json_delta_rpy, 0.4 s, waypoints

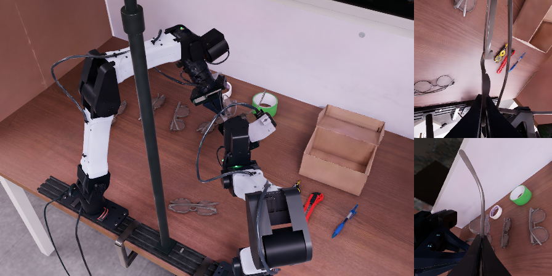R 325 -44 255, 92 36 -13, 12 -59 -80, 4. L 334 21 237, 3 -52 -85, 44 -76 48, 4. Camera -430 -374 1021, 60 35 -72, 50 -87 0

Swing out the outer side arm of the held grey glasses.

{"right": {"position": {"x": 2.3, "y": -6.4, "z": 1.1}, "rotation": {"roll": -2.5, "pitch": -0.7, "yaw": -2.4}, "grip": 0.26}, "left": {"position": {"x": 1.9, "y": -3.4, "z": 0.7}, "rotation": {"roll": -0.8, "pitch": 3.3, "yaw": 4.4}, "grip": 0.00}}
